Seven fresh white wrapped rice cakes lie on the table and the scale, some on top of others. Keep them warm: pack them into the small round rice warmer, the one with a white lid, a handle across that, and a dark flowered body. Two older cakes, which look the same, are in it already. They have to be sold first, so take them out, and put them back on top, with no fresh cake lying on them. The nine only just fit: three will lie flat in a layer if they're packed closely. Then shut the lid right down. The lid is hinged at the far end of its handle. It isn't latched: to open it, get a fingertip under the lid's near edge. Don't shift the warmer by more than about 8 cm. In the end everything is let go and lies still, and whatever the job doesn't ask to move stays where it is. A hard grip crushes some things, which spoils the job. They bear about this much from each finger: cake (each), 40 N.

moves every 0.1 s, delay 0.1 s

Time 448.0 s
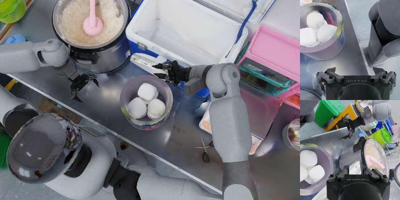C575 R505734345430562536474432568028e566694229 L433795333531590470431500428101e322725345

R517504533500500500488
R517513532500501500488
R516516529500501500489
R511511519500501500491e504513518
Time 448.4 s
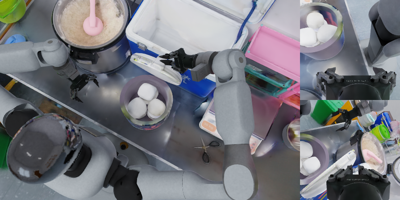C575 R512736358431562536474431568012e566694240 L433795333531590470431500428101e322725345

R509510515e505516514
R507509513
R508511513
R506508511
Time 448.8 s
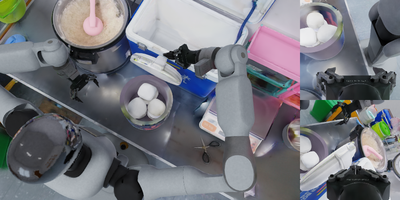C575 R515741363431562537474431568002e568699246 L433795333531590470431500428101e322725345

R505507510e503513510
R504506508e504515509
R503504506
R504503505
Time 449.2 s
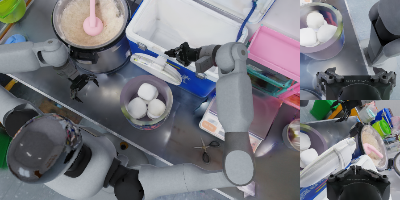C575 R516743367431562537474431568002e569702249 L433795333531590470431500428101e322725345

R503504505
R502504505e502511506
R503504505e503513506
R502503504
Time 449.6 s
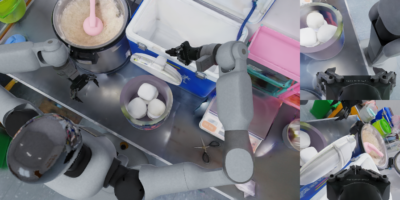C575 R517744368431562537474431568002e569704251 L433795333531590470431500428101e322725345

R502502502
hold
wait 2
R495505488
R489510475499501501500
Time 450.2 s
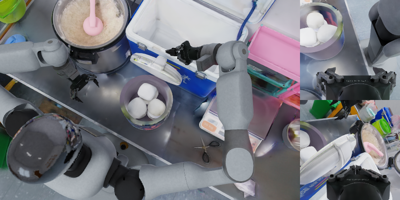C575 R517745368431562537475431568002e570706250 L433795333531590470431500428101e322725345

R485512467
R482511466
R480511464
R479512463499498499505e503515471
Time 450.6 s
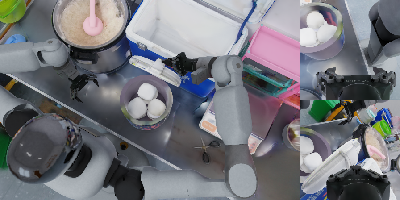C575 R512748357431561538477431569001e571709239 L433795333531590470431500428101e322725345

R487509476499499499505e503513483
R487511477499499500505
R485515472
R482518465
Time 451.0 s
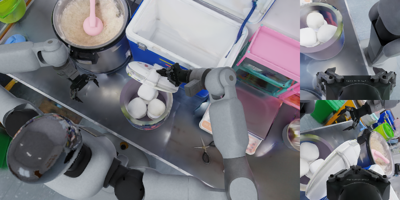C575 R507751348431561538477431568001e572713230 L433795333531590470431500428101e322725345

R487513477
R488514479
R487518475
R483523468
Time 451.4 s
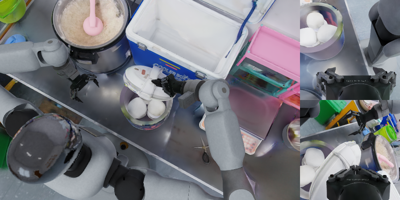C575 R502757337431562538476431568002e571717221 L433795333531590470431500428101e322725345

R488516479
R489517481
R489522479
R485528472
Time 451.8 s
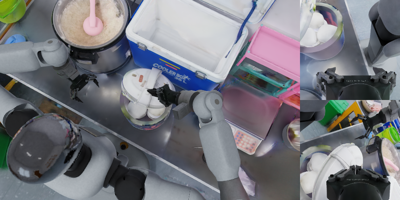C575 R498762330431562538476431568002e570720214 L433795333531590470431500428101e322725345

R489518481
R490518483
R490525482
R488530478
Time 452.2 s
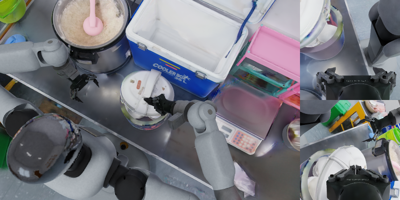C575 R494771323431562538476431568002e569724208 L433795333531590470431500428101e322725345

R491519485
R493515489
R495516491
R494517490
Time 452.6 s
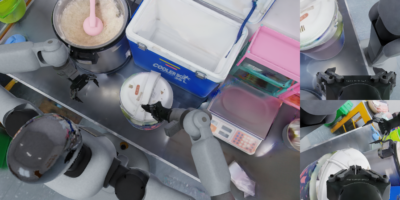C575 R491779318431562538476431569002e567726203 L433795333531590470431500428101e322725345

R495514492
R496511493
R497509494
R497507495
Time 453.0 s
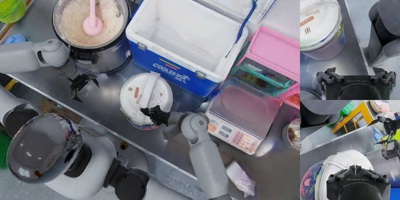C575 R490784315431562537476432569002e566727201 L433795333531590470431500428101e322725345

R497506496
R497505496
R497505496
R498506496
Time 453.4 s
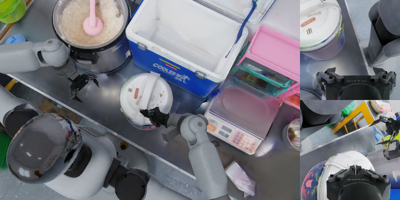C575 R489786314431562537476432569002e566728200 L433795333531590470431500428101e322725345

R498505497
R498503498
R499501499
hold
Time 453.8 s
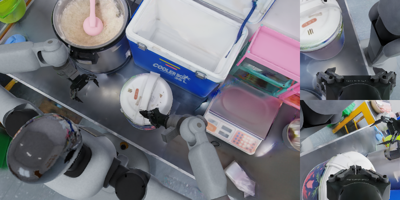C575 R489787314431562537476432569002e566728200 L433795333531590470431500428101e322725345

hold
R499502499
R499502499
R499503499
R499503499
R499503499
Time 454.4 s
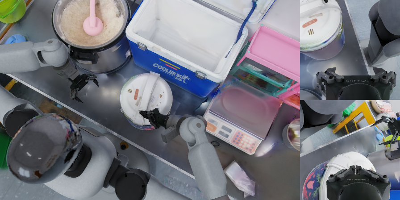C575 R489788313431562537476432569002e566728200 L433795333531590470431500428101e322725345

R499503499
R499503499
R499503499
R500503499
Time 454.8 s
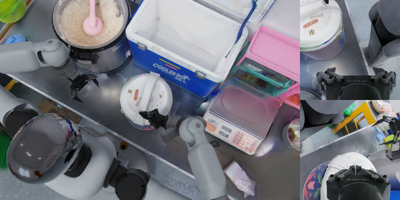C575 R488789313431562537476432569002e566728200 L433795333531590470431500428101e322725345

R500503499
R500504499
R500505498
R500506497
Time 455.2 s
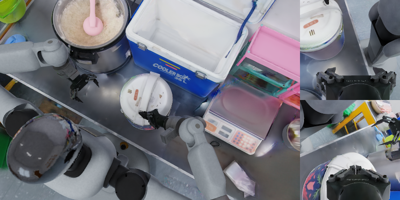C575 R488789313430561538476431568002e565728200 L433795333531590470431500428101e322725345

R500500500500500500500
hold
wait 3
R509484496500500500507
R517468492500500500507
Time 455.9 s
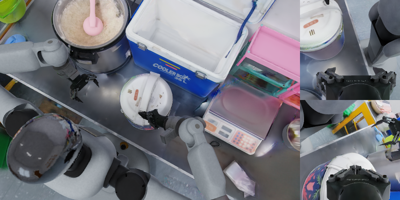C575 R488788312430561537476431569003e565729199 L433795333531590470431500428101e322725345

R527469492502501499536
R531479490502501499532
R528487491501502500523
R528487491501502500537
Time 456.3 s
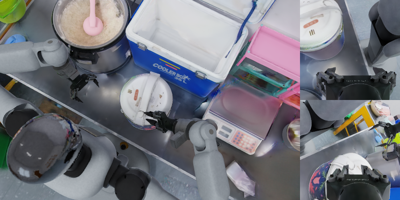C575 R497779307430561536476432569036e560731191 L433795333531590470431500428101e322725345

R528487489501501500532
R527488491501501500523
R517492496501501500507
R514493497501501500532
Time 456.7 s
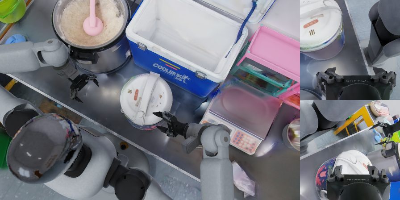C575 R507775302430561537476431569070e556733185 L433795333531590470431500428101e322725345

R513493495501500500531
R514494496501501499523
R512494497501501500507
R509495497
